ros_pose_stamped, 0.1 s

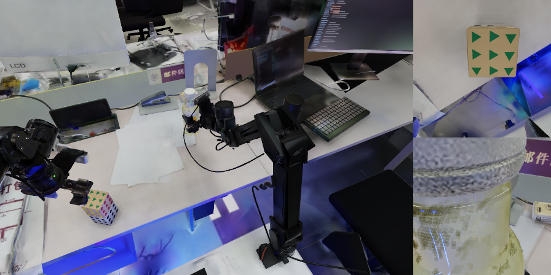R 524 -233 136, 90 38 -23, 38 -92 -2, 61. L 297 189 190, 7 -5 -100, -59 -81 0, 87. Camera -109 -6 750, 60 -28 -75, -41 -91 1
right_pose: {position: {x: 0.5245, y: -0.2332, z: 0.1356}, orientation: {x: -0.770, y: -0.148, z: -0.607, w: 0.129}}
right_gripper: {position: 0.0606}
left_pose: {position: {x: 0.2975, y: 0.1886, z: 0.1902}, orientation: {x: 0.950, y: -0.308, z: 0.041, w: 0.014}}
left_gripper: {position: 0.0867}

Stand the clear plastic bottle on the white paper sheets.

right_pose: {position: {x: 0.5209, y: -0.2299, z: 0.1354}, orientation: {x: -0.770, y: -0.149, z: -0.607, w: 0.128}}
right_gripper: {position: 0.0198}
left_pose: {position: {x: 0.2975, y: 0.1884, z: 0.1906}, orientation: {x: 0.950, y: -0.309, z: 0.043, w: 0.015}}
left_gripper: {position: 0.0877}
